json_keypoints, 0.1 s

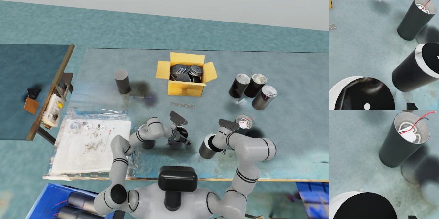R 300 -331 182, 19 -39 -90, -42 -86 29, 0. L 328 -90 199, 16 -54 -83, -70 -65 29, 0. Camera -82 45 1189, 53 0 -85, 2 -100 2
{"right": {"points": [277.6, -284.2, 289.8, 304.5, -322.7, 179.0, 296.2, -339.9, 184.7]}, "left": {"points": [309.6, -25.6, 298.3, 321.2, -96.5, 201.7, 335.3, -83.5, 195.9]}}

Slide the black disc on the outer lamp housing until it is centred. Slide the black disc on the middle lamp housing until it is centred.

{"right": {"points": [280.4, -276.8, 280.2, 307.3, -315.3, 169.3, 299.0, -332.5, 175.1]}, "left": {"points": [313.0, -32.8, 281.6, 325.0, -103.8, 185.1, 339.1, -90.8, 179.4]}}
